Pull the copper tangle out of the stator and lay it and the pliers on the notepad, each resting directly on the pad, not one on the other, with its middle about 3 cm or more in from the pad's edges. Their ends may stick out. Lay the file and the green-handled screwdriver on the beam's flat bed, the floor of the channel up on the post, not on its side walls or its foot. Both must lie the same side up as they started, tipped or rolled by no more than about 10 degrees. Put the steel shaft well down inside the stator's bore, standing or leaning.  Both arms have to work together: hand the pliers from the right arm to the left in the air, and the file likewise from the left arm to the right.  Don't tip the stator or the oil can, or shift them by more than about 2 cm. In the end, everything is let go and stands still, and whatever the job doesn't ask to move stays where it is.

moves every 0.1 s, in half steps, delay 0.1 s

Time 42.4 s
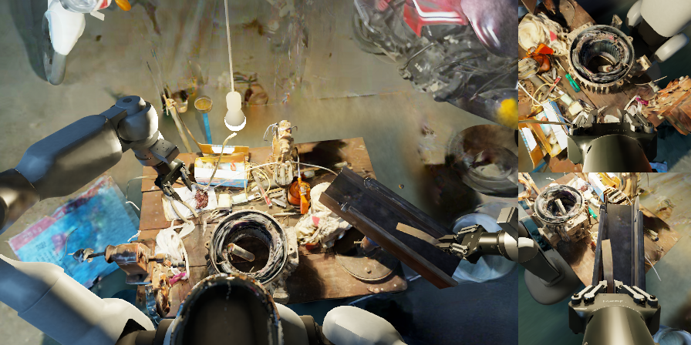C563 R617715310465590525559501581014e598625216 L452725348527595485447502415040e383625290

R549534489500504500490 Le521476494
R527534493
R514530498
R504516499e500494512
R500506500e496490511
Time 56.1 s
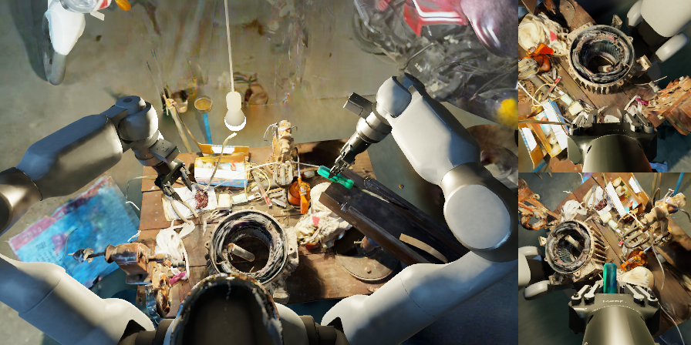C563 R554716359465592484546532583027e587616287 L452725348528595485447502415040e385623289

R547498491494506499490
R536496496496504501490
R518498499
R509498503e487496506
R502498502e487494506
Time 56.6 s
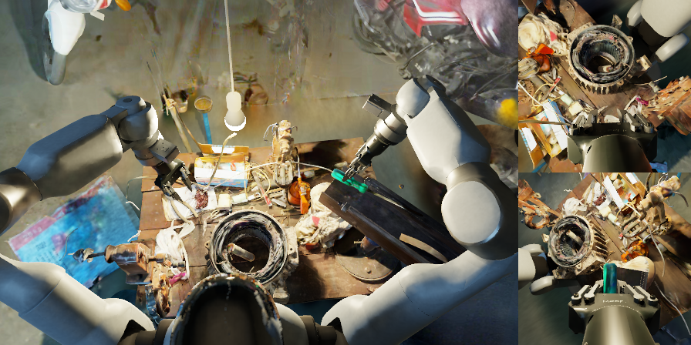C563 R561716357464591482548535581027e585615287 L452725348528595485447502415040e385623289

hold
hold
hold
R500508500
R500516500
R502532498502498500490
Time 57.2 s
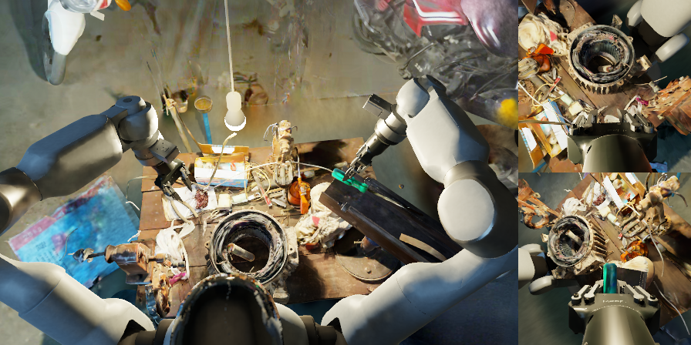C563 R562717358465592482548534581027e584615287 L452725348528595485447502415040e385623289

R501544496e496502509
R499552494502500500490e494502511
R503554493
R501550492
R499548494500498500490
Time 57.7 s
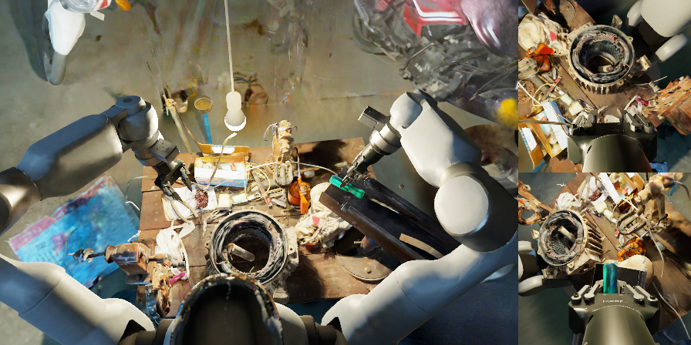C563 R562728357465592484548532582027e584616290 L452725348528595485447502415040e385623289

R499540496
R497534496
R498524498
R498516498
R498508500
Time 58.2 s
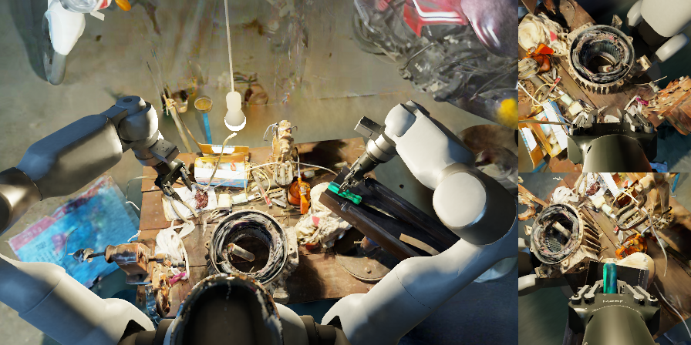C563 R562736357466593483548532582027e586618292 L452725348528595485447502415040e385623289

R496506501
R496502501
hold
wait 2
R498500500500500500514
R500500500500500500512
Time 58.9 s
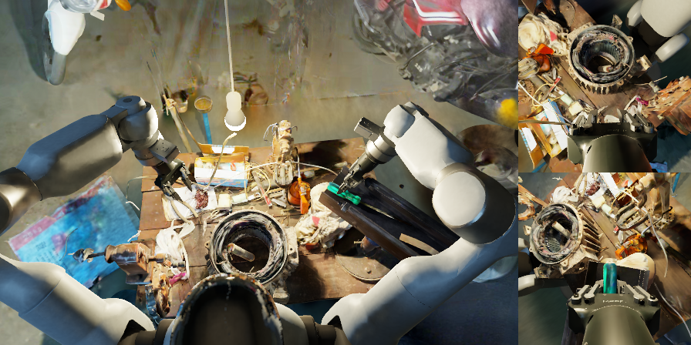C563 R562737357466592483547532582027e586619293 L452725348528595485447502415040e385623289

R500500500500500500511
hold
hold
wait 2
R502484500
R504466501
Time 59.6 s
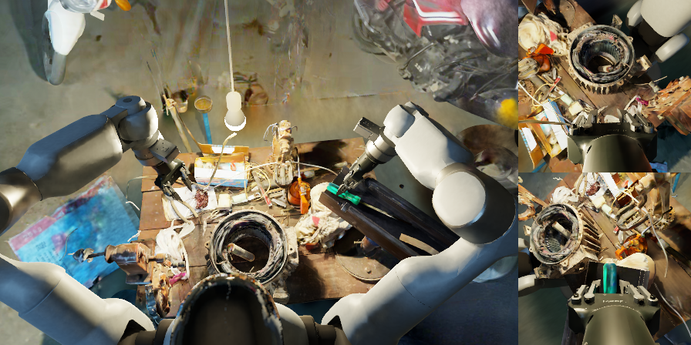C563 R562736356465592483547533582038e586618291 L452725348528595485447502415040e385623289

R507440505504502499500
R509424506508502497500
R507418505513502496500
R505422503516502497500
R504436499516502497500
